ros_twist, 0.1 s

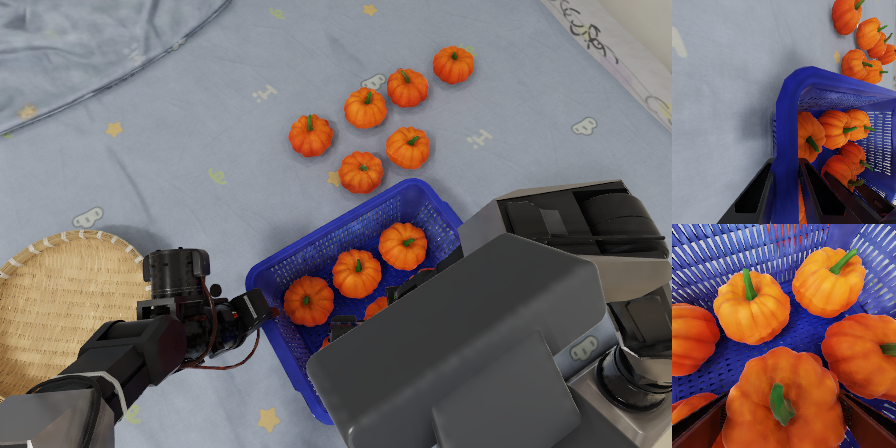R 222 -83 46, 29 -12 -95, -41 -91 -1, 75. L 324 72 90, -3 -54 -84, -3 -84 54, 17. Camera 176 46 747, 31 -20 -93, -54 -84 0

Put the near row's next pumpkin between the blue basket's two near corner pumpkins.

right_twist: {linear: {x: 0.000, y: -0.002, z: -0.027}, angular: {x: 0.00, y: 0.00, z: 0.00}}
right_gripper: {position: 0.034}
left_twist: {linear: {x: 0.000, y: 0.000, z: 0.000}, angular: {x: 0.00, y: 0.00, z: 0.00}}
left_gripper: {position: 0.000}
